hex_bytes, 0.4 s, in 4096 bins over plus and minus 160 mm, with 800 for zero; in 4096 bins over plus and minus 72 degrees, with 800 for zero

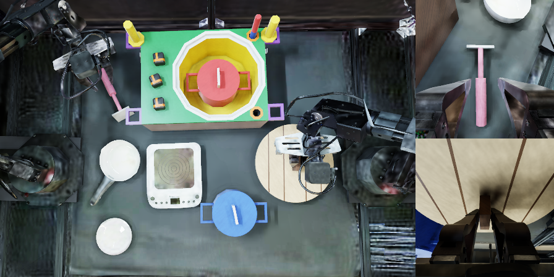R 230 782 21, -2 87 -49, 100 2 1, 14. L -298 765 234, 18 82 -55, -89 -11 -45, 35. Camera 851, -1 99 11, 100 1 0

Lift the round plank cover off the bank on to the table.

8558128A880980C7FAFFF85D73765C8E983A6ED494
